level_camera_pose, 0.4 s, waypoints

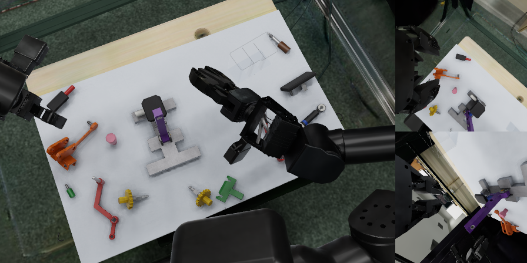R 12 842 390, -67 27 69, -66 -65 -38, 15. L -361 879 294, 2 99 10, 91 3 -42, 73. Camera 1046, 1 96 28, 100 -1 0
R503711348433527569434435462015 L410720324502599510591503458073

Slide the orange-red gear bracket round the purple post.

L406733309504600506582500443073
